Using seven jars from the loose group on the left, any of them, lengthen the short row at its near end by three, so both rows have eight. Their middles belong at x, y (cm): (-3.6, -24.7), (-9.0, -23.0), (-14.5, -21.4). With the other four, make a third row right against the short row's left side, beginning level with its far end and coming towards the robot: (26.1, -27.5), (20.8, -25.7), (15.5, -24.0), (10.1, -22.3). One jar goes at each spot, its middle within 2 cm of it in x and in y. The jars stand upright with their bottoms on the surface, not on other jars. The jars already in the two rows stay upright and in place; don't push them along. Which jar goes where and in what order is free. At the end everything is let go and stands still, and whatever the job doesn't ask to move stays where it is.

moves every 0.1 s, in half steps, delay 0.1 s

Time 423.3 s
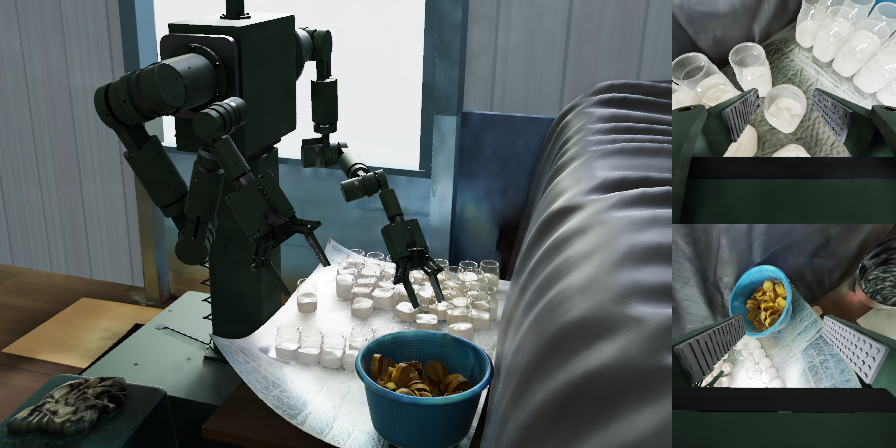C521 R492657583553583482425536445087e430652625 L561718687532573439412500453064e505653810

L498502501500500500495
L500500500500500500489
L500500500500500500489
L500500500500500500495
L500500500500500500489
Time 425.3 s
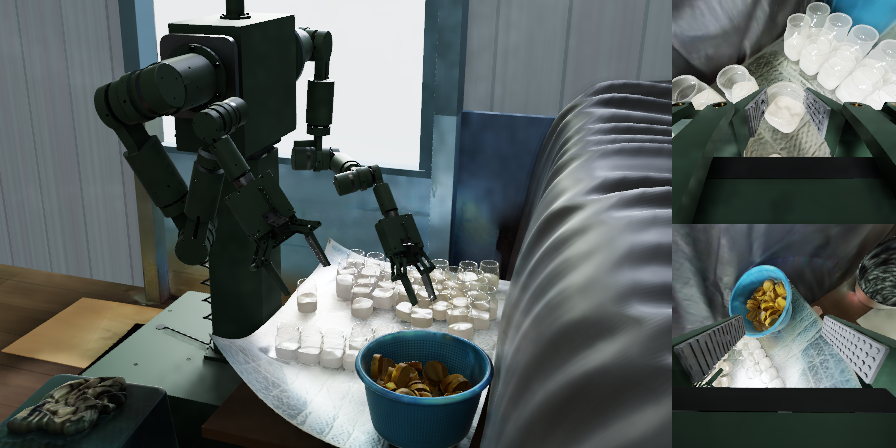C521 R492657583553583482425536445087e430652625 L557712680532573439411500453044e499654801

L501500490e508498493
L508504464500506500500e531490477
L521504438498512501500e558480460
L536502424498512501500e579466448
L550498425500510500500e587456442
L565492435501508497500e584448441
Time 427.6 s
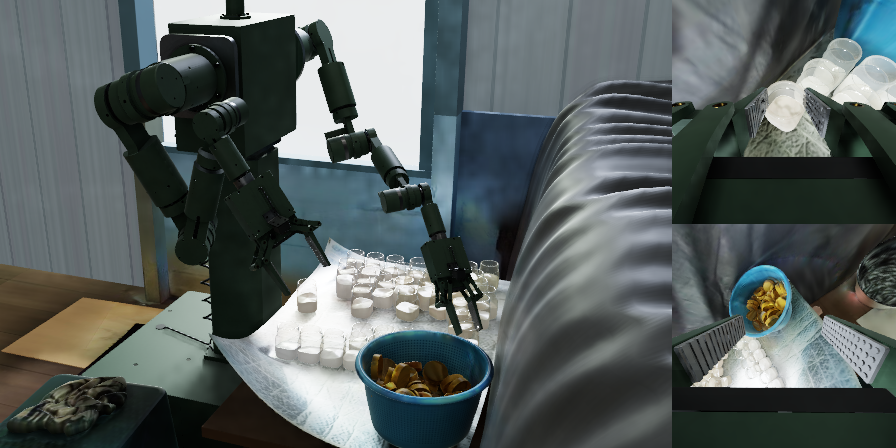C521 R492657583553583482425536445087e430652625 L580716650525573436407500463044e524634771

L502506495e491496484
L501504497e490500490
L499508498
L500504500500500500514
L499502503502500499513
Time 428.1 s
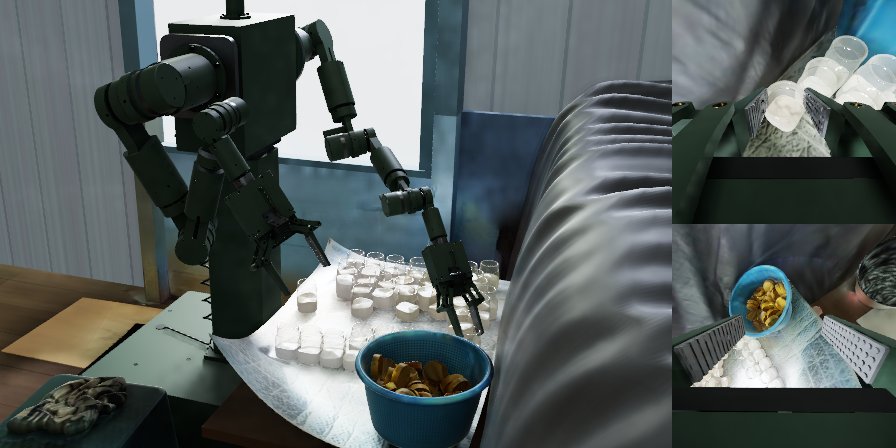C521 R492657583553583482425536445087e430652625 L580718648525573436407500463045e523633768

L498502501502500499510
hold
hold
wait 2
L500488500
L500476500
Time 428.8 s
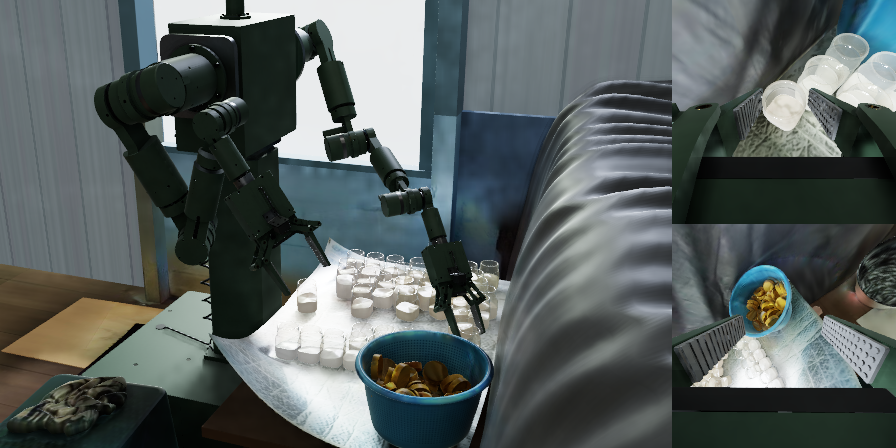C521 R492657583553583482425536445087e430652625 L580718649526573437407500463055e523633768

L500472500
L500474500500500500509
L500474500500500500509
L500478500498500501507
L500490500
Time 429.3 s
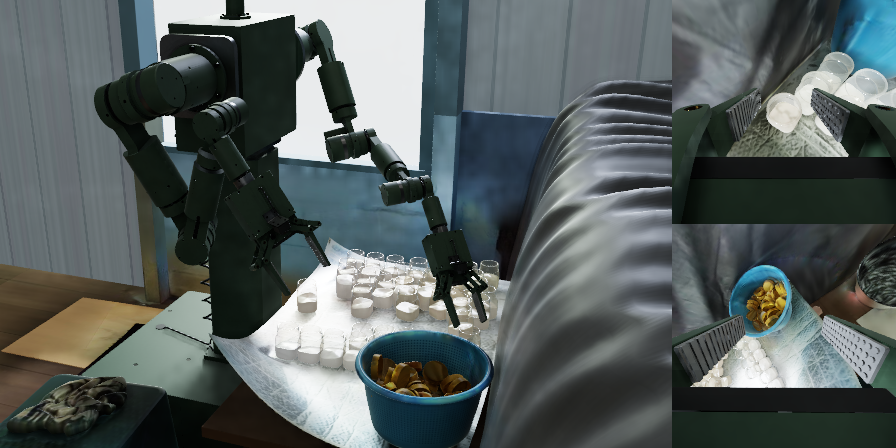C521 R492657583553583482425536445087e430652625 L580710648526573437407500463062e523634770

hold
hold
hold
L502500512503498501500e503502505
L509502545509490504500e511506524
L512506580516484509500e521510543
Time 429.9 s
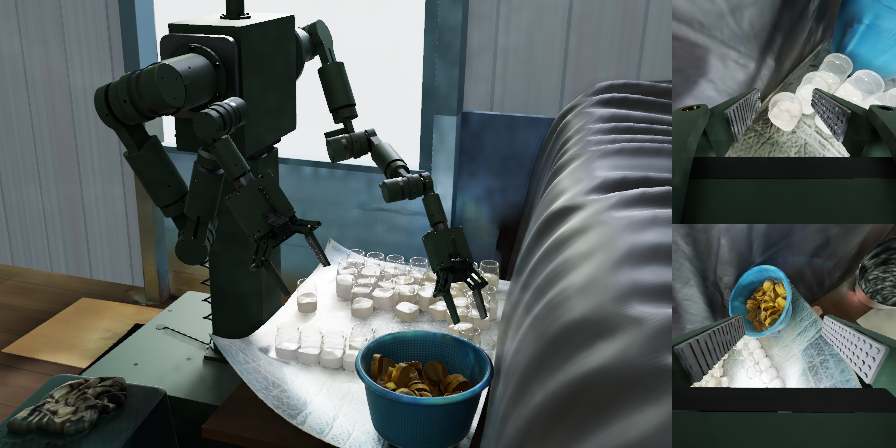C521 R492657583553583482425536445087e430652625 L581710651526574438408500461063e524635773

L510506602519480510500e525510555
L505500609518478508500e524510562
L496500598515482508500e519508556
L495500562509488504500e512504535
L499500523e505500513
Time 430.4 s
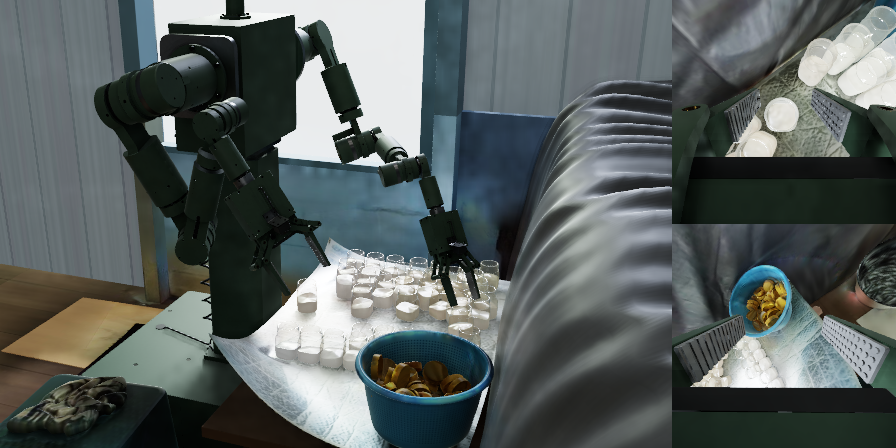C521 R492657583553583482425536445087e430652625 L581710677529585456416500445063e529637785

hold
hold
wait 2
L500512500
L499524503
L499526503e469518489
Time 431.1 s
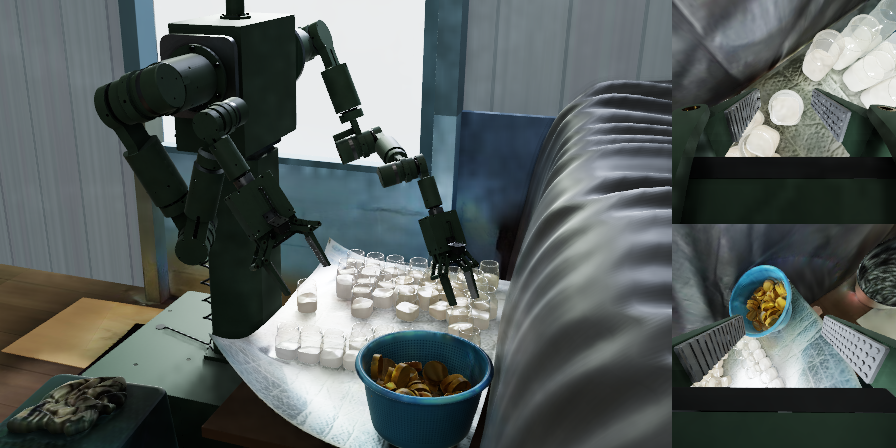C521 R492657583553583482425536445087e430652625 L581712679529585457417500444063e529638787

L499524503e465520485
L496522500
L498520501
L498518501
L500510500e483508489
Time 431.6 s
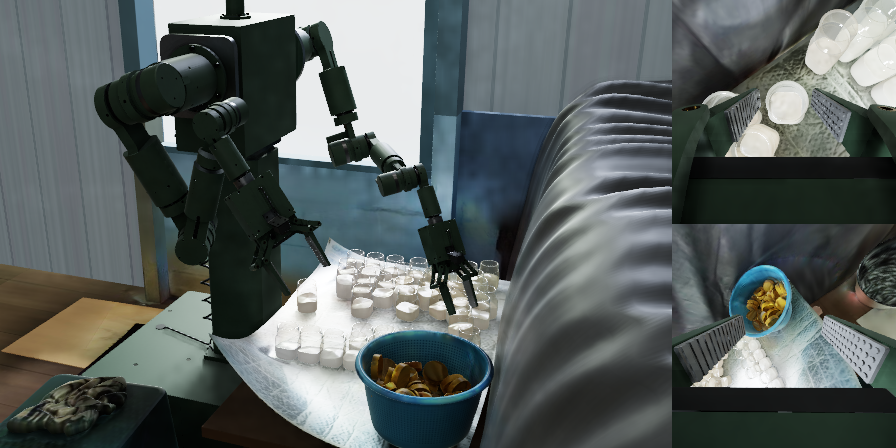C521 R492657583553583482425536445087e430652625 L581718679529585457417500444063e525641785

L500502500500500500495e484506491
L497502499501500502495
L500500500500500500495
L502498499500500500489
L498502501500500500489
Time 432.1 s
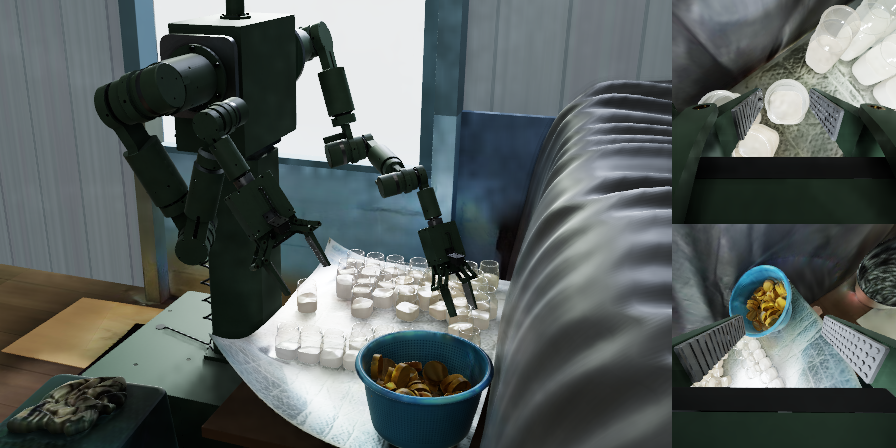C521 R492657583553583482425536445087e430652625 L581719679529586457417500444055e523641784

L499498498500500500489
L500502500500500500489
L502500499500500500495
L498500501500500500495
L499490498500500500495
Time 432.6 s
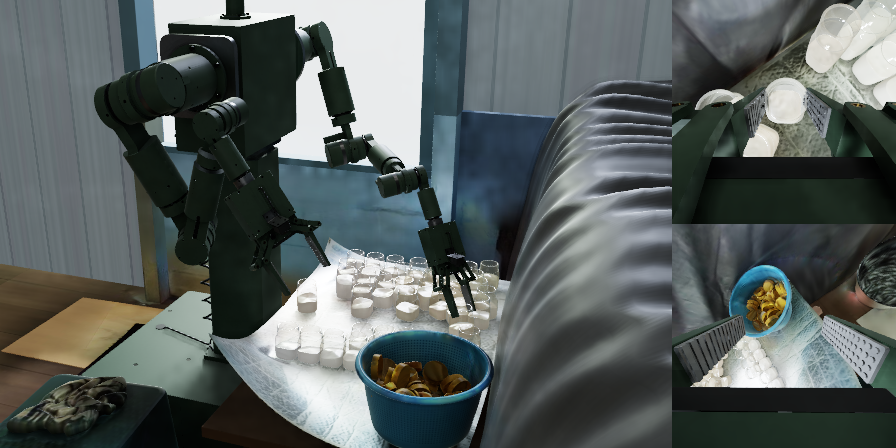C521 R492657583553583482425536445087e430652625 L581719679529586457417500444045e523641784

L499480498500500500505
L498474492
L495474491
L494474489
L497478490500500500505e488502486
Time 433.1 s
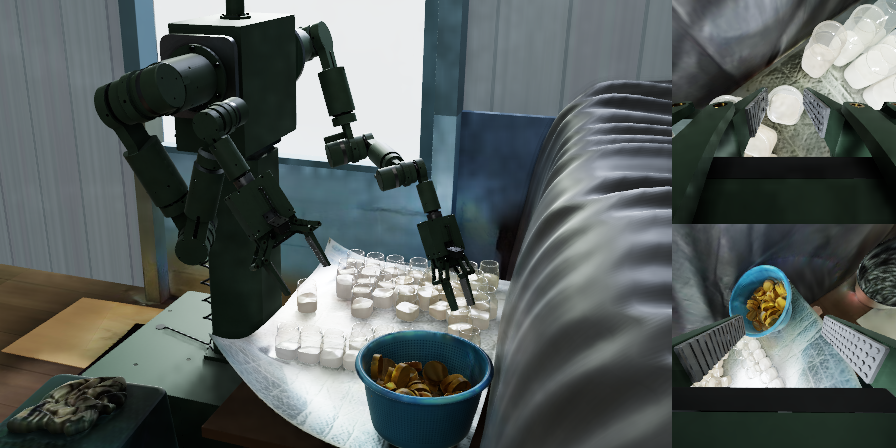C521 R492657583553583482425536445087e430652625 L580714678529586457417500444041e523641784

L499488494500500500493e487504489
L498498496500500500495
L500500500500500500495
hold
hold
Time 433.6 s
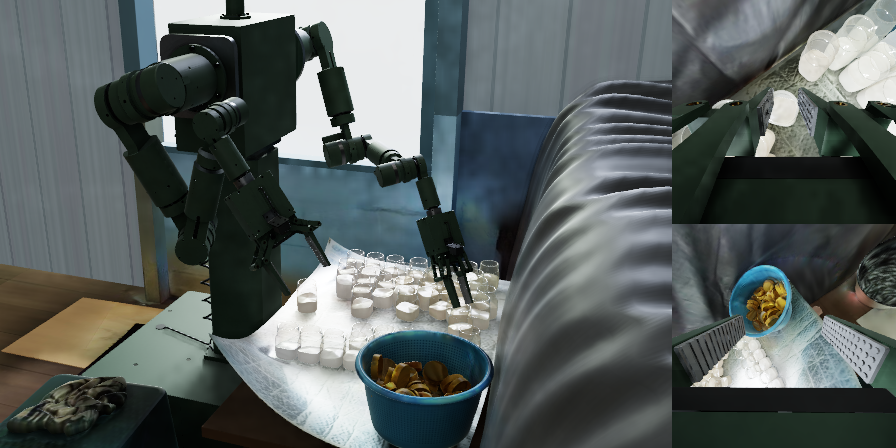C521 R492657583553583482425536445087e430652625 L580712677529586457417500444031e522641782

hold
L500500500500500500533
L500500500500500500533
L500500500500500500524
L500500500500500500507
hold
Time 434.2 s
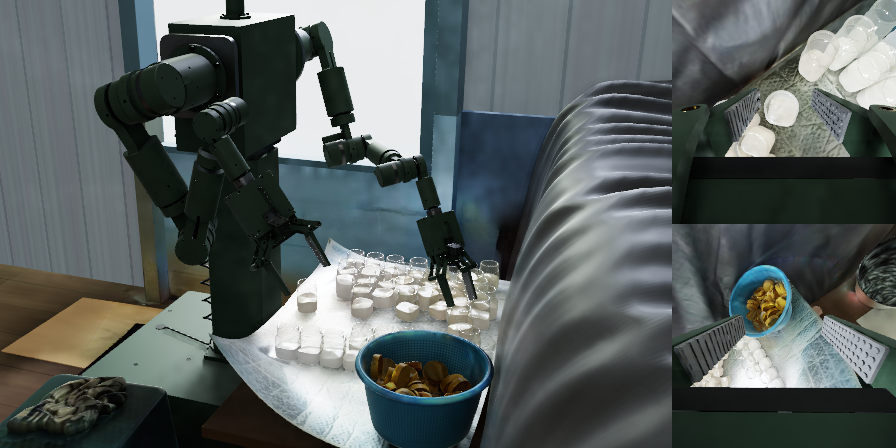C521 R492657583553583482425536445087e430652625 L580712677529586457417500444063e522641782

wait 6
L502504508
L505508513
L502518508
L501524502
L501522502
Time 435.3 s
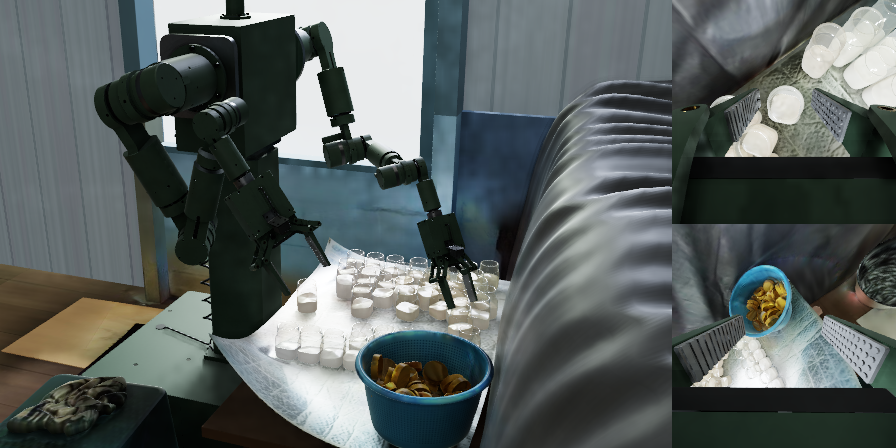C521 R492657583553583482425536445087e430652625 L581714679529586457417500444063e521642783

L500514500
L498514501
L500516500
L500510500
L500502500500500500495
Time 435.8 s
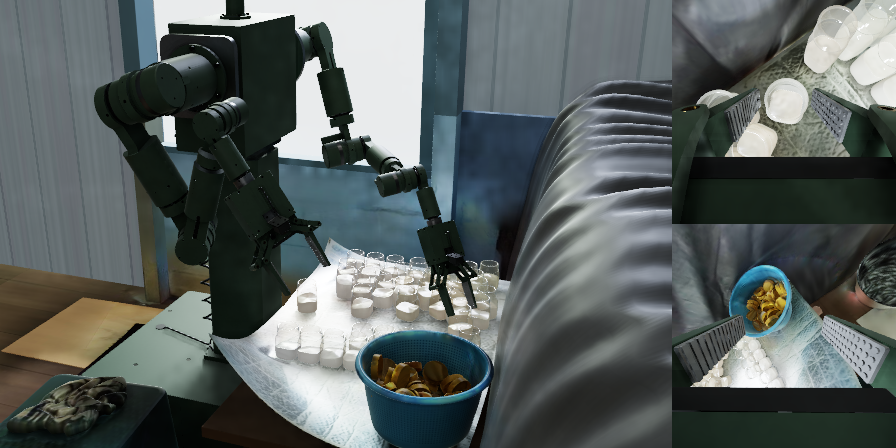C521 R492657583553583482425536445087e430652625 L581719679529586457417500444063e521642783

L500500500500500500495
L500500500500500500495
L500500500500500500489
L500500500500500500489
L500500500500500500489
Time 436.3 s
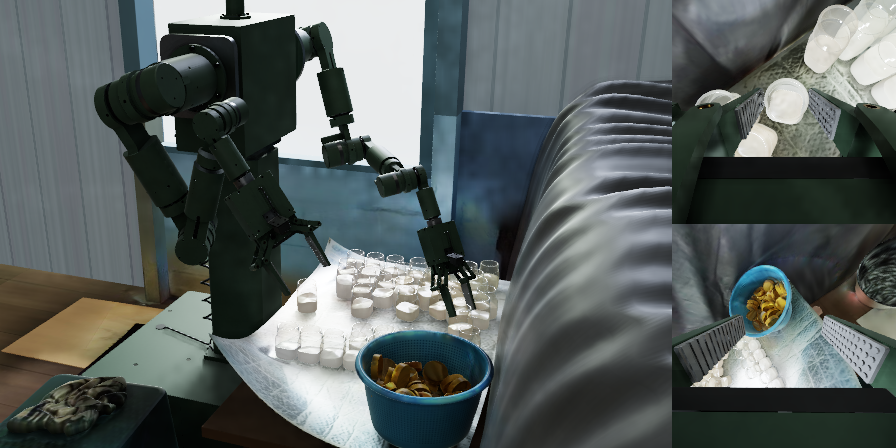C521 R492657583553583482425536445087e430652625 L581719679529586457417500444049e521642783

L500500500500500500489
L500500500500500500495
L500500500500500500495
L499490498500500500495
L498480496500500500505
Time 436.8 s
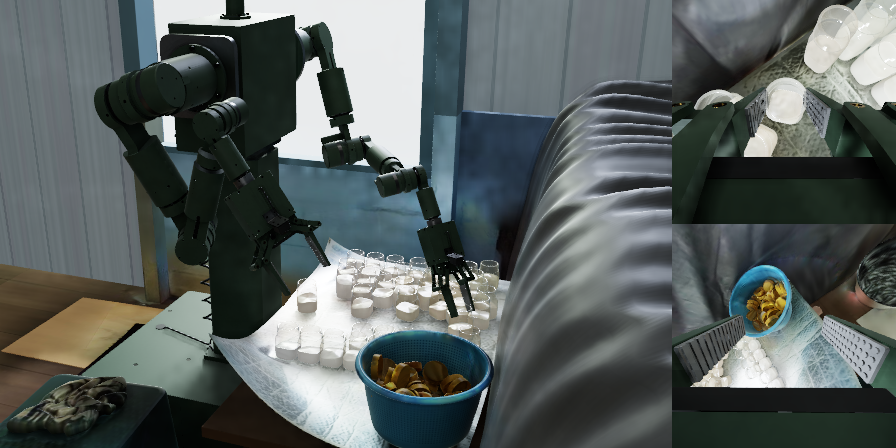C521 R492657583553583482425536445087e430652625 L581718679529586457417500444044e521642783

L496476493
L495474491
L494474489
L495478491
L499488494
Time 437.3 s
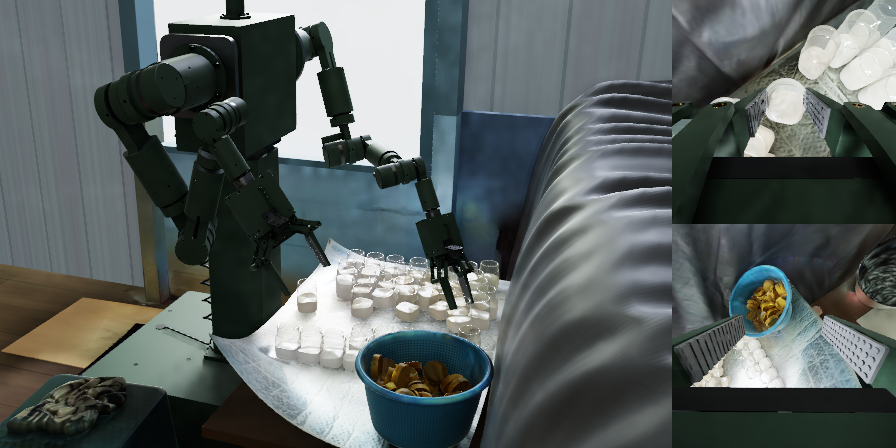C521 R492657583553583482425536445087e430652625 L579712677529586457417500444044e521642782

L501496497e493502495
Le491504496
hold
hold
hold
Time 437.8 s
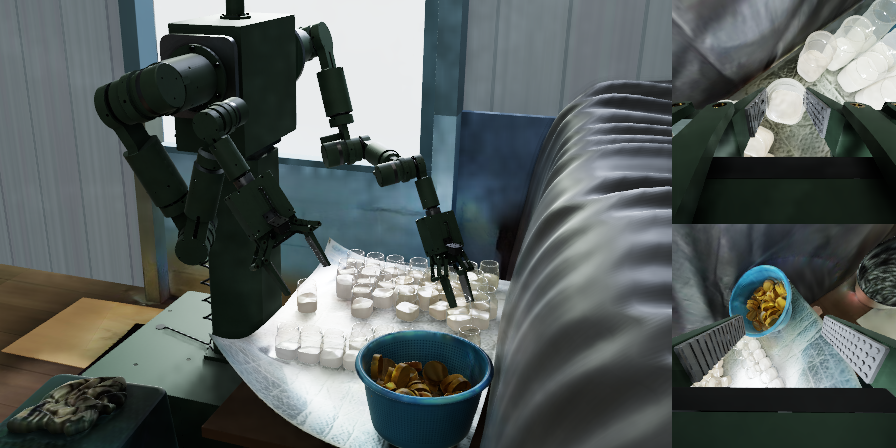C521 R492657583553583482425536445087e430652625 L579711677529586457417500444044e521641780

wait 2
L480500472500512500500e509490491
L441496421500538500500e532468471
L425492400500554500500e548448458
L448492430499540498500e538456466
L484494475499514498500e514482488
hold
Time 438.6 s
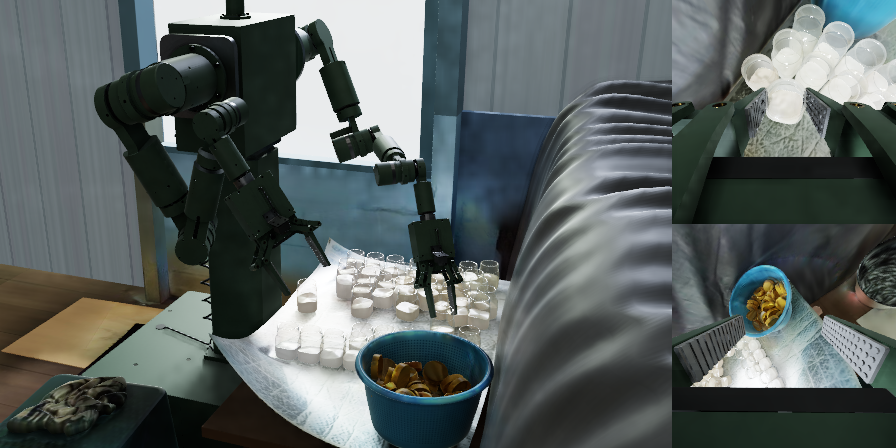C521 R492657583553583482425536445087e430652625 L566711660514585450404500472044e528633774

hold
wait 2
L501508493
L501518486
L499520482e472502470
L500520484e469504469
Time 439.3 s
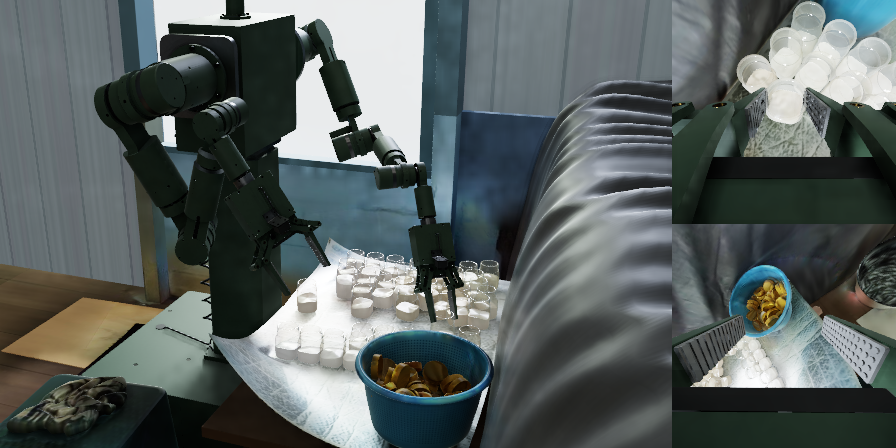C521 R492657583553583482425536445087e430652625 L566713657514585450404500473044e527632771

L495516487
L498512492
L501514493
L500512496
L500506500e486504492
